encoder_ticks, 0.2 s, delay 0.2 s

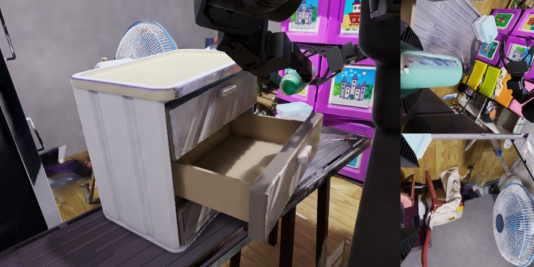R joints 47 -106 -5 -150 -16 35 -37, 392 -190 232, 85 40 -35, 43 -13 89, 80. L joints 100 55 92 -153 66 25 -54, 178 192 304, 2 -82 -58, -92 -24 30, 52. Camera -162 733 457, 72 -57 -40, -64 -77 -7
2581,844,1995,347,1869,2442,1625,80,3187,2676,3090,302,2797,2333,1432,52

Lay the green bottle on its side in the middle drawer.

2581,844,1995,347,1869,2442,1625,80,3192,2611,3048,305,2723,2277,1421,39
